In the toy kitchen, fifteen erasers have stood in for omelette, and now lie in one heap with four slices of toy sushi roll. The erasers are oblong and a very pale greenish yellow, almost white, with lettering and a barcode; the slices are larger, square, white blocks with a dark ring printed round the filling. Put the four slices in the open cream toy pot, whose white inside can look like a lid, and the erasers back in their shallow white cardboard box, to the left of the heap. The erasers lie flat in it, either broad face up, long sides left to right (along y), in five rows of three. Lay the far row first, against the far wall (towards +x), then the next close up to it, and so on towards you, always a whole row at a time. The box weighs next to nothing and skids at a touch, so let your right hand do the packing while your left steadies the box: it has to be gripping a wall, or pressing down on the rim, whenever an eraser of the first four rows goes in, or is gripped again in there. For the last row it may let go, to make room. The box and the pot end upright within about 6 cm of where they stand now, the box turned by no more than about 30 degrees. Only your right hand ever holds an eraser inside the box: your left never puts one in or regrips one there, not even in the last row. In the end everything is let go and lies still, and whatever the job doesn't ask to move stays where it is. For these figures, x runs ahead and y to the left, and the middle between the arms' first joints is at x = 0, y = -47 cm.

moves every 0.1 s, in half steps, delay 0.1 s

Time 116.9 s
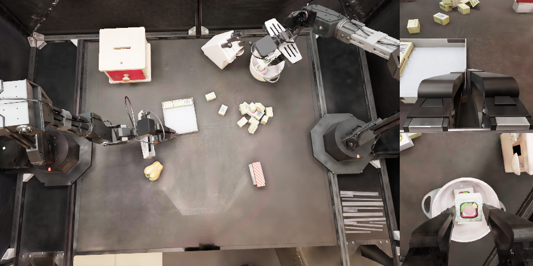C577 R556704361471595492446491584035 L481718302590542513485501599001

hold
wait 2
R498502498
R498514498498500498490
R498528498494500496490
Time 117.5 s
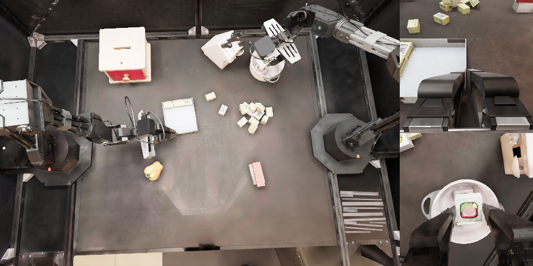C577 R555704361471595492446491584035 L481718302590542513485501599001

R500526498494500496490
R500522500494500496490
R500518500
R500520500496500496490
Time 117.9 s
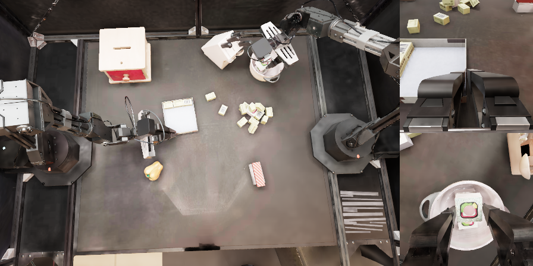C577 R555709360474596488446495584035 L481718302590542513485501599001

R500516500
R500516498496500498490
R500516498496500498490
R500516500496500498490
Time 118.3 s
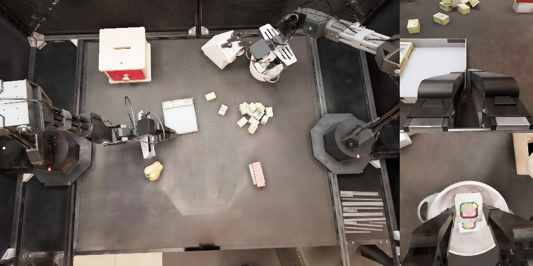C577 R555712360475596486445498584035 L481718302590542513485501599001

R500508500
hold
hold
hold
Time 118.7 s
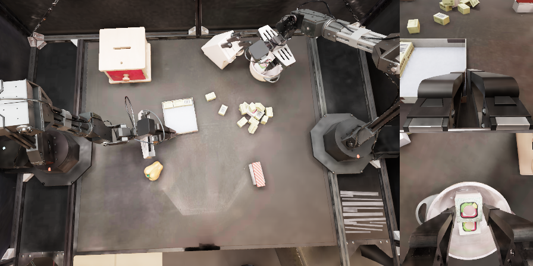C577 R555713360476596485445500584035 L481718302590542513485501599001

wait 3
R500502500500500500514
R500502500500500500506
hold
hold
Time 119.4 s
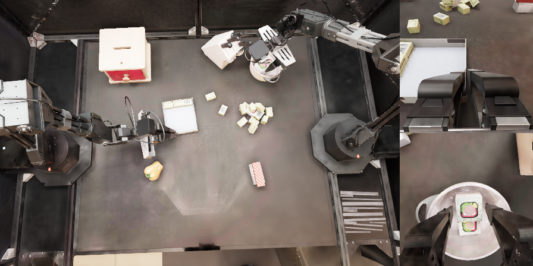C577 R555713360476596485446500584042 L481718302590542513485501599001

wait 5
R500476500504500504500
R500452500510500506500
R501452470508492510500
R505470436499482512500
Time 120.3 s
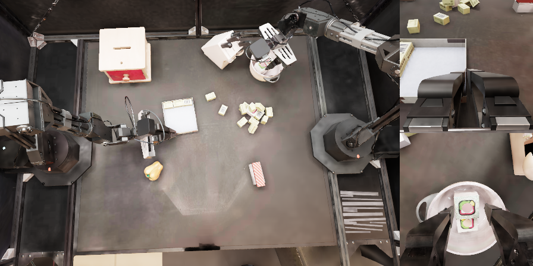C577 R555710360474596488445496583041 L481718302590542513485501599001

R505486434496482510500
R499492426494482508500
R498492418492480510500
R498494412492476510500
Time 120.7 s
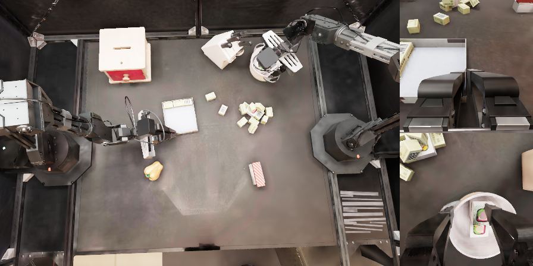C577 R555707350470594483437494577041 L481718302590542513485501599001

R488494411490476510500
R480494411487476511500
R478496415488476509500
R459498430486476509500
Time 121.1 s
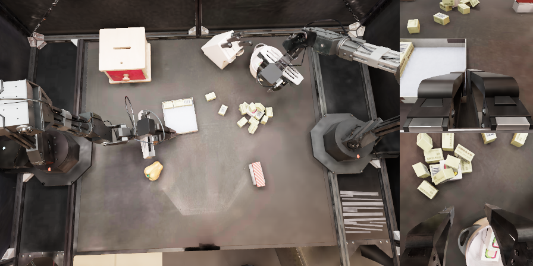C577 R553706336467590473426493567041 L481718302590542513485501599001

R442498443486476509500
R436500457486478509500
R427504475486480507500
R422510489486480507500
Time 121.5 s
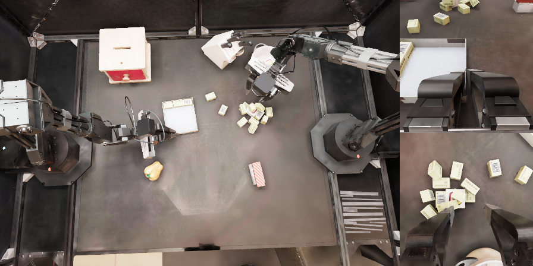C577 R543706327467586461418494557041 L481718302590542513485501599001

R426512495488482507500
R450508496492488504500
R460510498496494502500
R464516500
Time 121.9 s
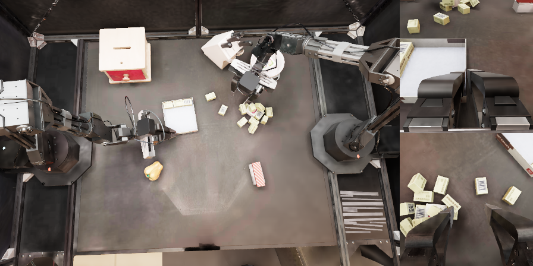C577 R533708327468582453413494550041 L481718302590542513485501599001

R466518498
R472516499
R476510501
R478508499
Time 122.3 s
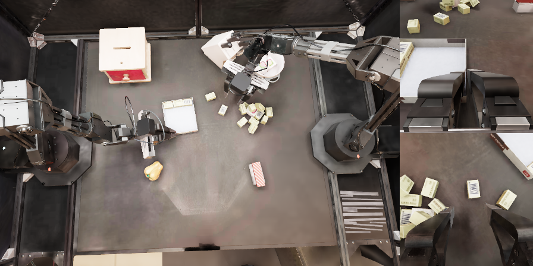C577 R528712328468582453413495549041 L481718302590542513485501599001

R480506497
R482506497
R482504497
R482504497
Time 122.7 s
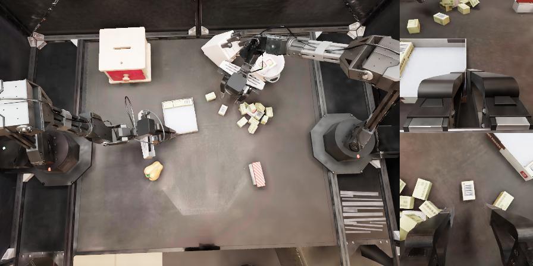C577 R525714328468582453413494549041 L481718302590542513485501599001

R488500497
R492498496
R494496496
R494496496
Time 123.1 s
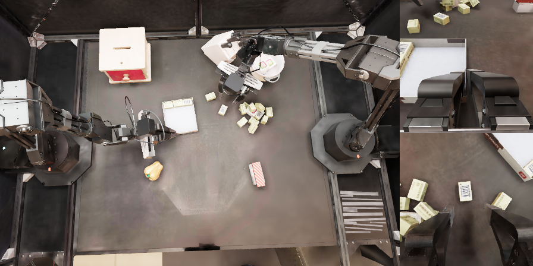C577 R524715329468582453413494549041 L481718302590542513485501599001

R494496496
R496498494
R498498496
hold
hold
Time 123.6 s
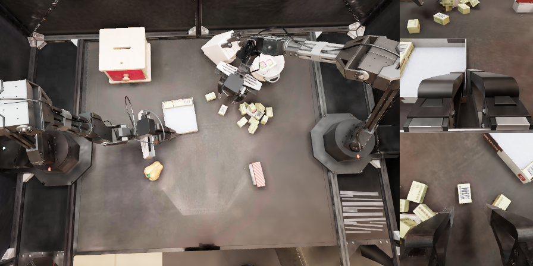C577 R523715328468582452413494549041 L481718302590542513485501599001

hold
R495504488500498500491
R489508477498494498491
R487512469498492498495
R489516471498492496500
R493512480498494498500
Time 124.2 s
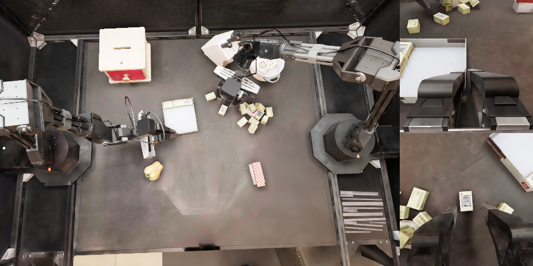C577 R522716324470582451411495546033 L481718302590542513485501599001

R496512492498496498500
R498516498
R500518500498500496500
R500518500
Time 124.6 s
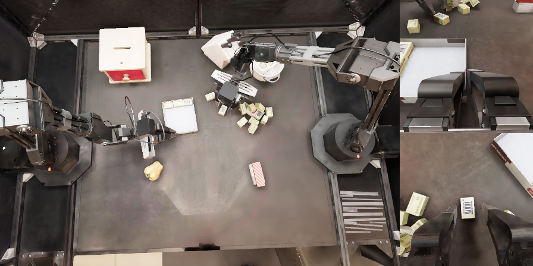C577 R521718322473582449410498544033 L481718302590542513485501599001

R500514500
R502514500498500498500
R500514500
R500510500
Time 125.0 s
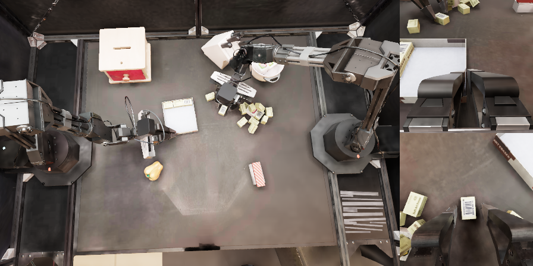C577 R521721322474581448411499545033 L481718302590542513485501599001

R500504500
hold
hold
R500502502500498500477
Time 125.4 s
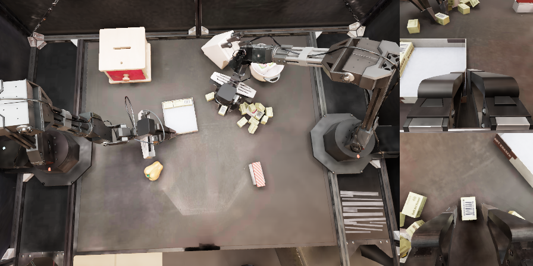C577 R521721322474581448411500545033 L481718302590542513485501599001

R500502502500498500477
R500500502500498500488
R502500500500500500492
R502500500500500500492
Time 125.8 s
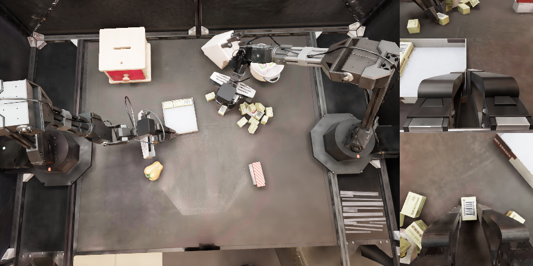C577 R521721322474581448410500544019 L481718302590542513485501599001

R502500500500500500492
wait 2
R502468502504500506490
R502436502509500512490
R474434497514516511490
R450456490516532505490
R433480481514540503490
